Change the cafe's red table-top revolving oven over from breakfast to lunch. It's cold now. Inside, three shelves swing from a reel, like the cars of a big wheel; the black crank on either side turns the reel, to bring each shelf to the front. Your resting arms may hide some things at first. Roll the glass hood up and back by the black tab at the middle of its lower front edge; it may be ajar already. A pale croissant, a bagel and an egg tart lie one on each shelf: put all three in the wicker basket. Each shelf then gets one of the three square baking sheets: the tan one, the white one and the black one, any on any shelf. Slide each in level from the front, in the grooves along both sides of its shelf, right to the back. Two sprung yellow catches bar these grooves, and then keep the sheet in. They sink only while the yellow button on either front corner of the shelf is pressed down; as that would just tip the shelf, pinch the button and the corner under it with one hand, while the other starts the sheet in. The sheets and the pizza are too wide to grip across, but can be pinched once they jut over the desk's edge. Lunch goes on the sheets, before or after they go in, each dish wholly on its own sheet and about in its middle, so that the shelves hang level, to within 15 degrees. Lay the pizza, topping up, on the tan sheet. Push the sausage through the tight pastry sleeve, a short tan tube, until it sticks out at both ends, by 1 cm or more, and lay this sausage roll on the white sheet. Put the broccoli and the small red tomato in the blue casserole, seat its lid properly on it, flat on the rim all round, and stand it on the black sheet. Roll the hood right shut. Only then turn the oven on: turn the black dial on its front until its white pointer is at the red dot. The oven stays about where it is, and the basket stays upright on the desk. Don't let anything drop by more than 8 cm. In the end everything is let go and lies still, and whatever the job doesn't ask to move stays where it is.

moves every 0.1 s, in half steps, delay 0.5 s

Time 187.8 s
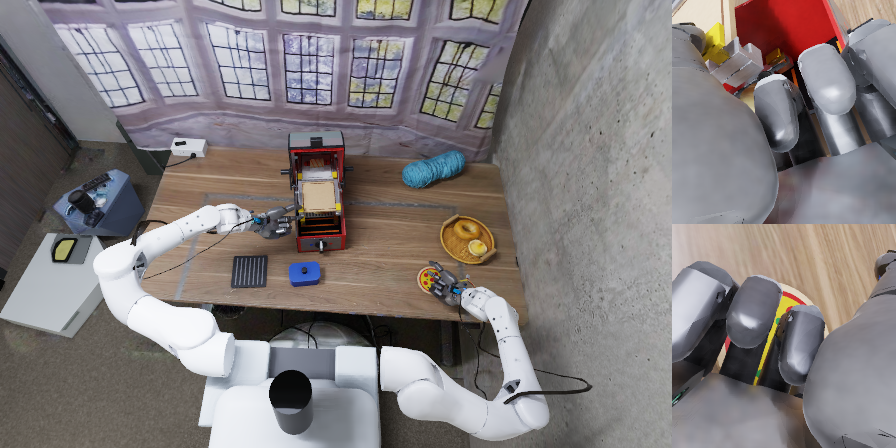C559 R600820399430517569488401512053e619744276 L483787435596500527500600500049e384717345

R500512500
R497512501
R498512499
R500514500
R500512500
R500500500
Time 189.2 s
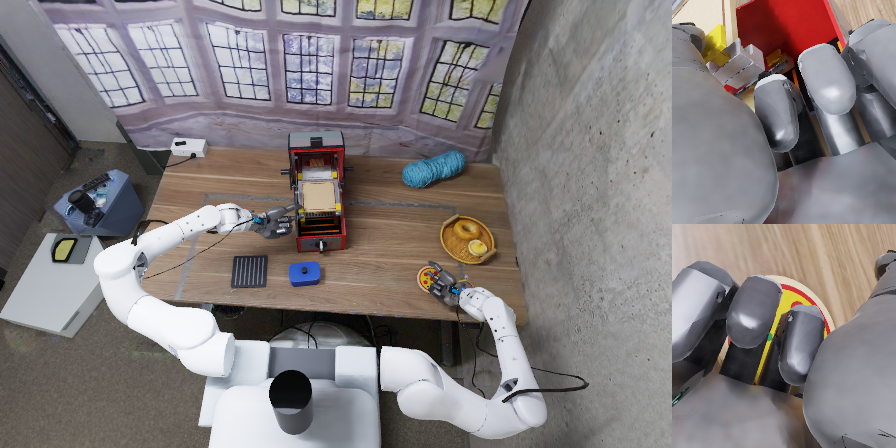C559 R600823400431518570487402512053e619745277 L483787435596500527500600500049e384717345

R500512433
R500512424
R499512421
R500512419
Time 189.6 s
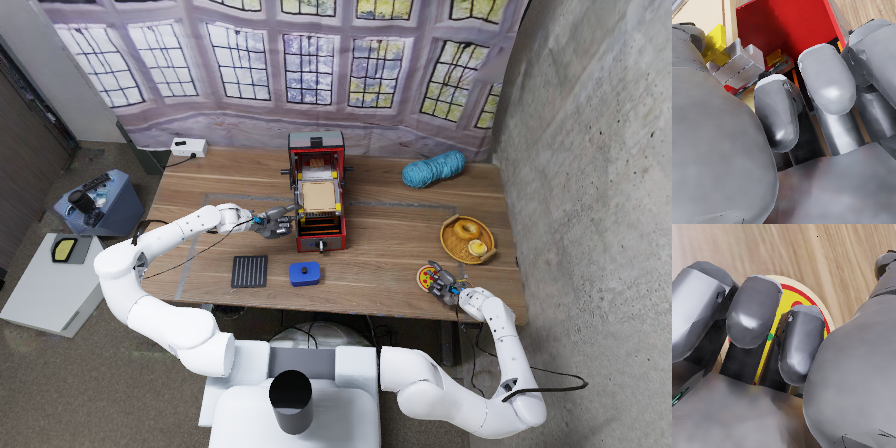C559 R600823400431517570488401511053e618745275 L483787435596500527500600500049e384717345

R499512418
R500512444
R500512452
R499512449
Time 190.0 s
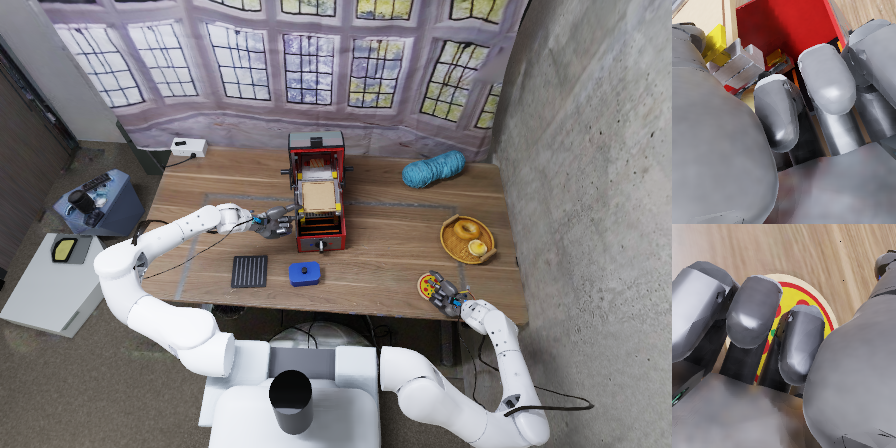C559 R600823388431516570487401511053e616743266 L483787435596500527500600500049e384717345

R499512449
R498514455
R498514460
R499512462
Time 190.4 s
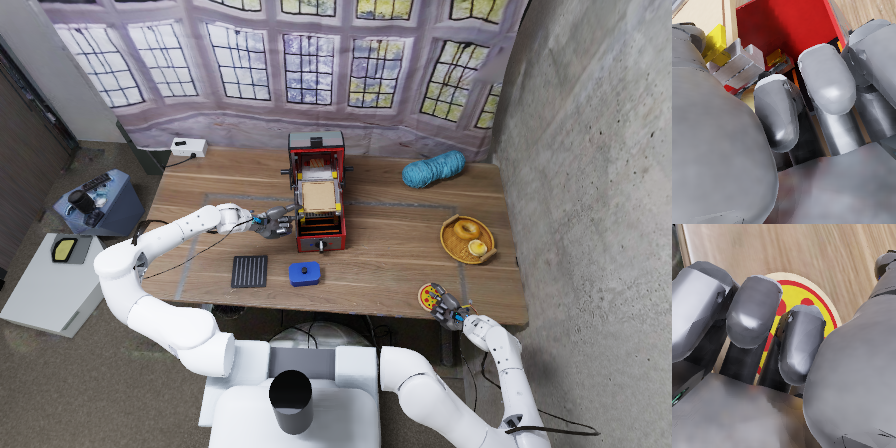C559 R600823378431516570487401511053e614741257 L483787435596500527500600500049e384717345

R501512466
R500512472
R499512474
R500512472
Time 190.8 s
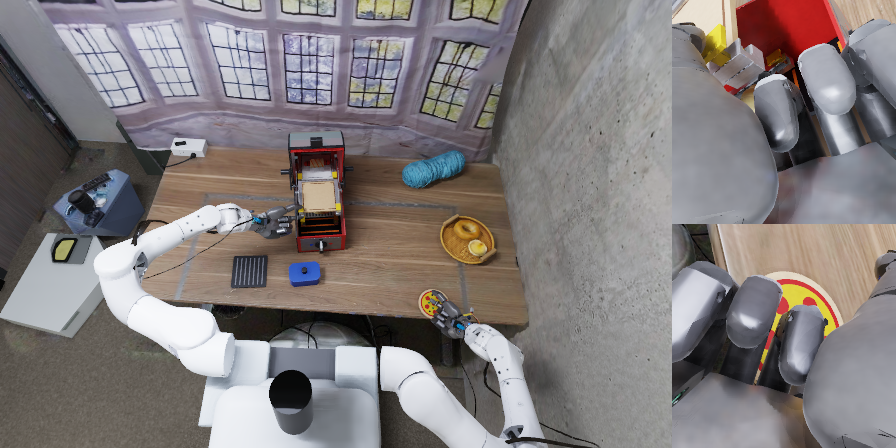C559 R600823372431516570488401510053e612739252 L483787435596500527500600500049e384717345

R498512471
R499512474
R499512481
R499512486
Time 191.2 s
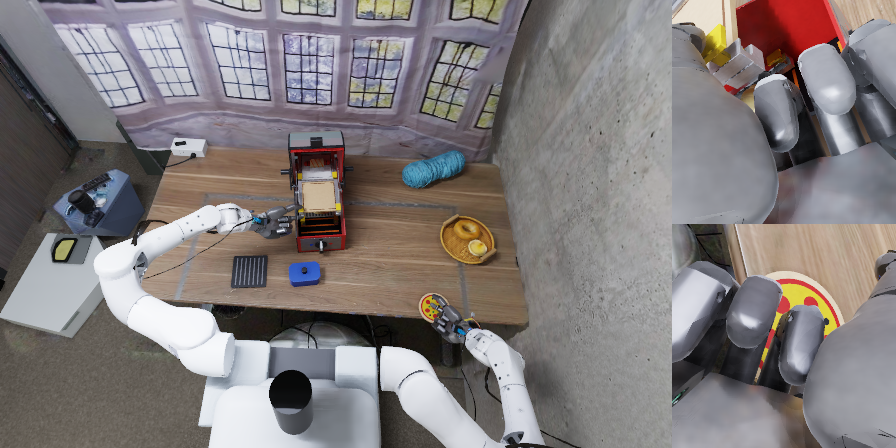C559 R600823369431516570488401511053e611738249 L483787435596500527500600500049e384717345

R501512487
R501512487
R499512486
R499512486
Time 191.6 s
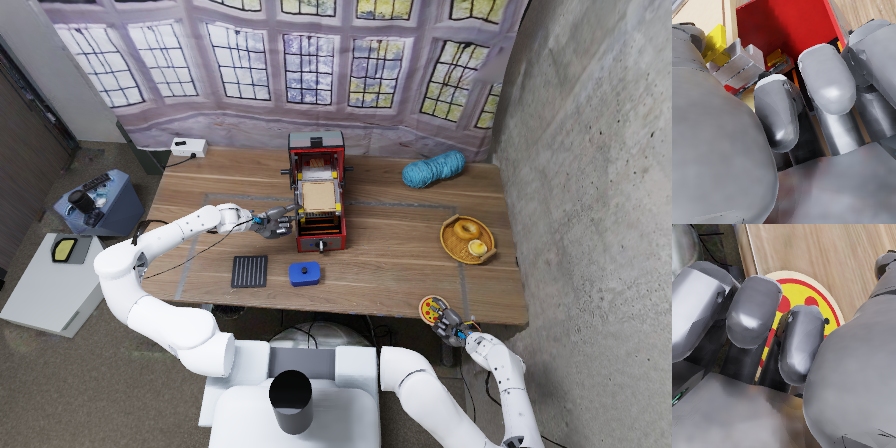C559 R600823366431516570488401511053e610737247 L483787435596500527500600500049e384717345

R501512487
R501512487
R501486487
R501458487
R499462495
R499482502
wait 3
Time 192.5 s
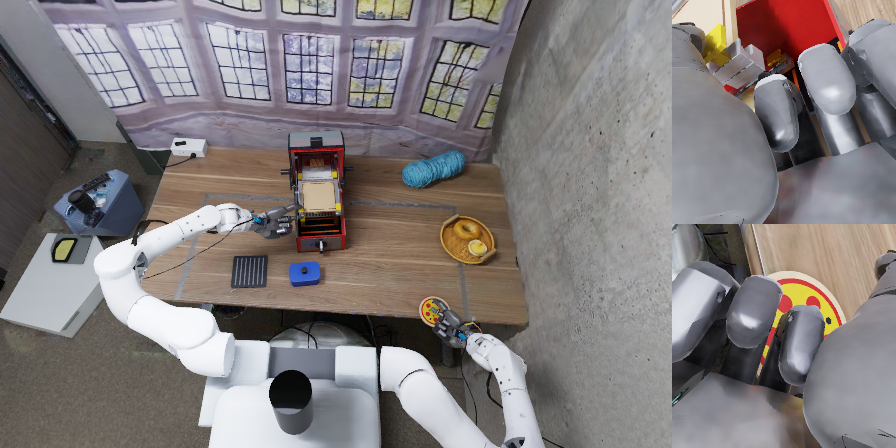C559 R600820364431518570488402513053e610736246 L483787435596500527500600500049e384717345

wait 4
R504502470501496503500 L500500500500502500460
R507504440500492507500 L500500500500502500460
R514512423499492506500 L498502499499502502477
R514532432499490506494 L499500497500500500480
R510548443498488508494 L499500497500500500480
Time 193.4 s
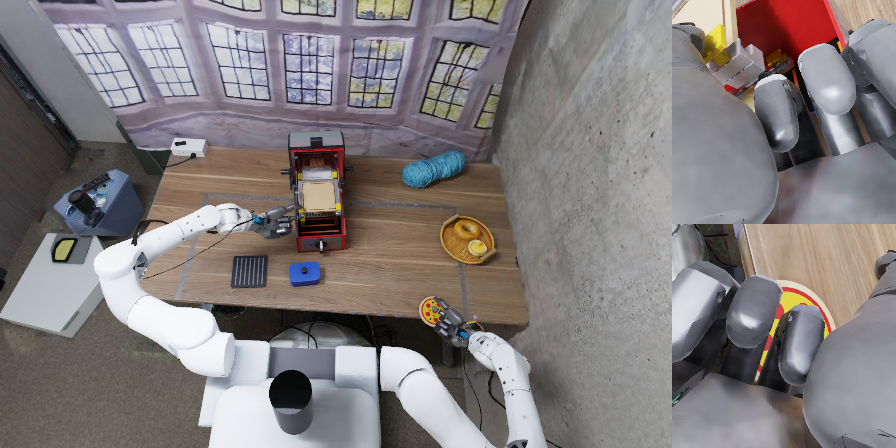C559 R600818365431518570487402513053e610734244 L483787435596500527500600500049e384717345

R507550456498490508500 L498500499500500500480
R501546478499492506487
R499542495498494503487
R497536505499496502500
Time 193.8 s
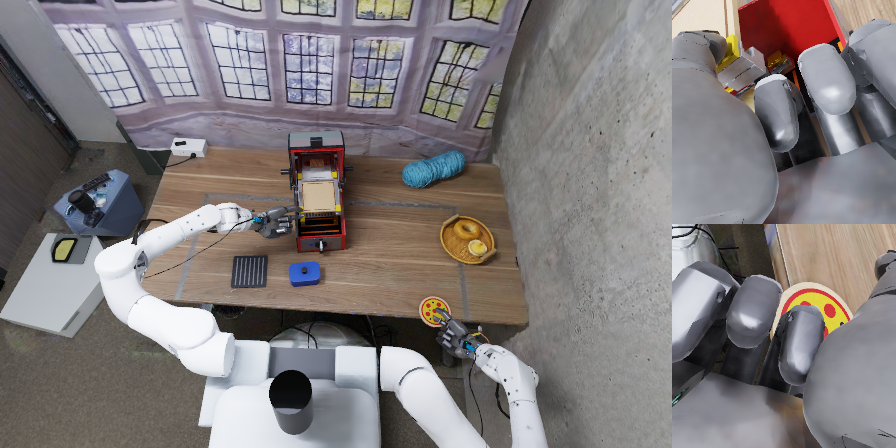C559 R600819353425513565492401510053e609731241 L483787435597500526500600500025e385717345

R497528505501496503500
R498524503
R501520503499498502500
R499516502499496502500
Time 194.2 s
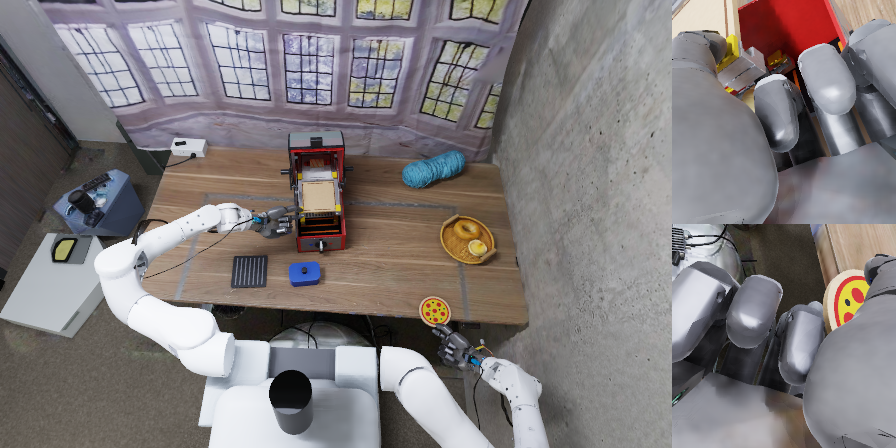C559 R601829347421510560496401512036e610732244 L483787435597500526500600500025e385717345

R500516504
R500516504
R499514502502498501500
R499508502
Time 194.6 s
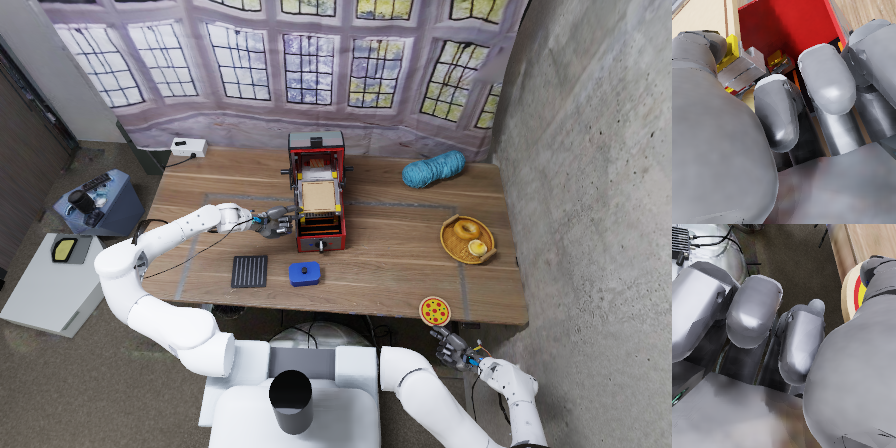C559 R600834347420509559497401512036e611735247 L483787435597500526500600500025e385717345

R501504503
R502500504
hold
hold
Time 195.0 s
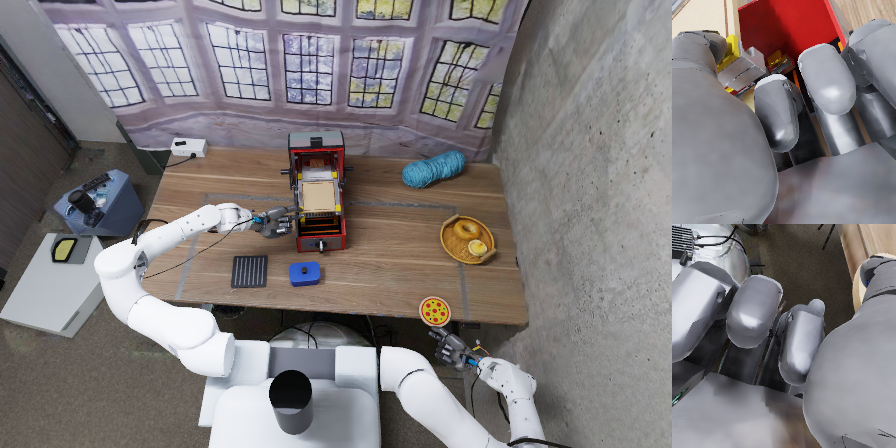C559 R600836347418508557498401511036e612736249 L483787435597500526500600500025e385717345

hold
hold
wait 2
R502502513
R506502522
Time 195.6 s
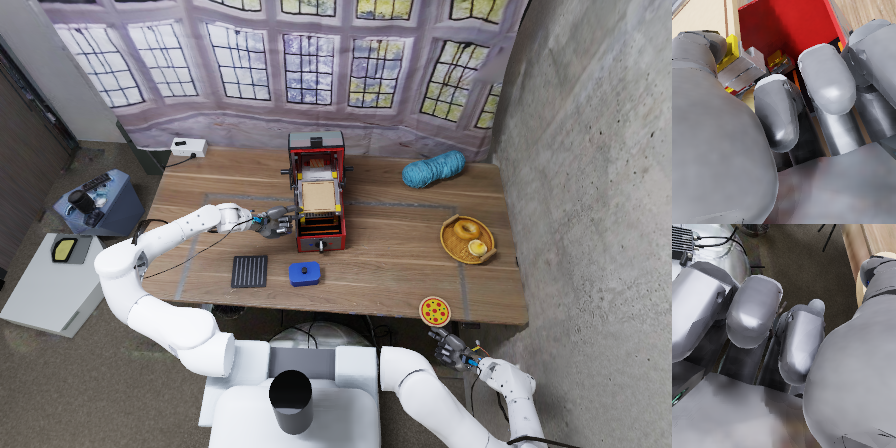C559 R600837347418508557498401511036e612737250 L483787435597500526500600500025e385717345

R507498525
R504500516
R502500513
R502502513
R504500514
R504500514
